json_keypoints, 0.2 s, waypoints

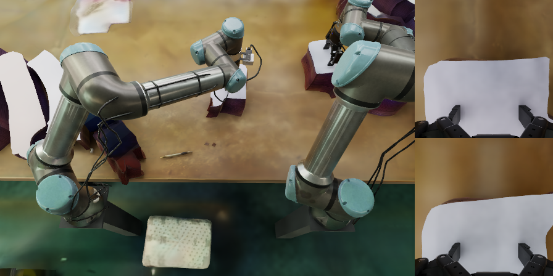R 662 -540 100, 2 0 -100, -100 -4 -2, 88. L 529 -91 99, 2 0 -100, -99 10 -2, 88. Camera -194 -20 1095, 41 2 -91, 1 -100 -1
{"right": {"points": [660.6, -540.7, 219.7, 716.2, -538.2, 100.6, 608.7, -542.6, 98.9]}, "left": {"points": [527.0, -90.4, 219.3, 475.3, -85.4, 98.5, 582.4, -96.3, 100.2]}}

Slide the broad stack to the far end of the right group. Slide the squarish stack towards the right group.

{"right": {"points": [668.6, -563.7, 217.0, 723.0, -561.7, 97.3, 615.9, -565.0, 96.6]}, "left": {"points": [520.6, -104.1, 215.3, 468.2, -98.3, 94.8, 575.3, -109.3, 95.8]}}
